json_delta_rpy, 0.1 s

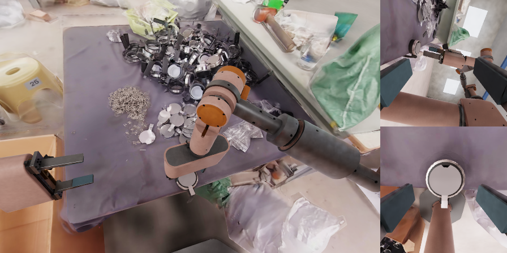R 444 16 84, 0 0 -100, 9 -100 0, 76. L 485 270 157, 5 -100 -7, 25 -6 97, 76. Camera 307 117 575, 49 -25 -83, -27 -96 13

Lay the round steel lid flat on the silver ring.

{"right": {"position": {"x": 0.2, "y": -0.3, "z": 3.0}}, "left": {"grip": 0.97}}
